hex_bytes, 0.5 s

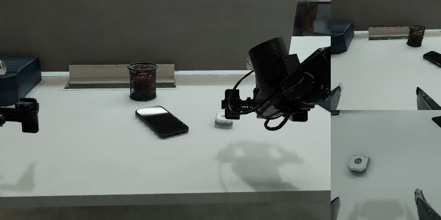R 200 287 660, 6 51 86, 100 0 -8, 88. L -287 244 583, 11 15 98, 99 -1 -11, 87. Camera 379, 0 40 92, 100 0 0

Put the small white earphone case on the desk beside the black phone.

8215F8A2174460A86D000800800800800800800025
